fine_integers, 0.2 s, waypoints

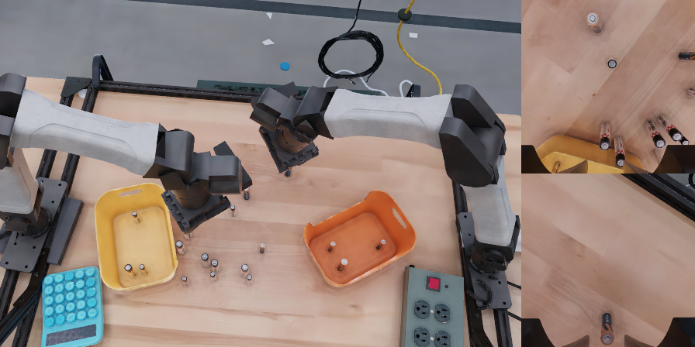R 164 -57 53, 29 16 -94, 53 -85 1, 38. L 6 149 88, 6 -8 -99, -80 -60 0, 39. Camera -307 -7 967, 44 1 -90, 7 -100 2
16374,-5668,5317,-29046,-8279,-5073,3799,551,14898,8765,27651,-13905,1447,3869

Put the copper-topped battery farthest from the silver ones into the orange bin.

16700,-5558,4274,-28927,-8405,-4932,3780,695,14966,7804,28044,-13637,878,3816
